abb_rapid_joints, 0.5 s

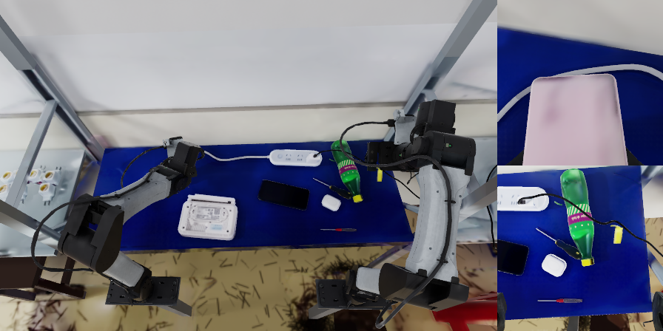R joints -13 77 99 -84 -7 -11, 278 -353 319, 48 1 -88, 0 -100 -2, 98. L joints -24 91 52 -15 -32 -29, 384 240 107, 67 29 -69, 31 -95 -9, 34. Camera -132 -18 972, 51 2 -86, 2 -100 -1
T_ROB_R: MoveAbsJ [-12.7,77.4,99.3,-84.0,-6.8,-10.6], vmax, fine, tool0;
T_ROB_R: g_MoveTo 98.2;
T_ROB_L: MoveAbsJ [-23.6,91.3,52.0,-14.9,-32.1,-29.0], vmax, fine, tool0;
T_ROB_L: g_MoveTo 33.8;

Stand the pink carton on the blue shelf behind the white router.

T_ROB_L: MoveAbsJ [-28.4,94.8,55.8,-8.2,-26.1,-20.7], vmax, fine, tool0;
T_ROB_L: g_MoveTo 27.3;
